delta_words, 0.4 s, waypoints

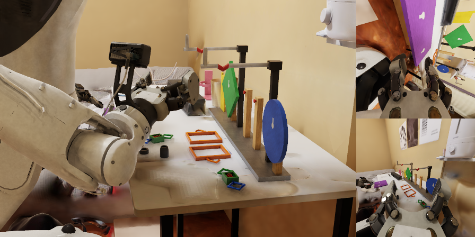R -8 169 824, 46 -37 81, 87 -1 -50, 100. L -282 416 1431, 83 55 10, 55 -83 -2, 45. Camera 445, 0 29 96, 100 0 0

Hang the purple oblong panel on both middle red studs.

R right 0 tipaway 0 open 1 L left 12 down 19 away 24 tipnear 4 ccw 7 tipright 4 close 1
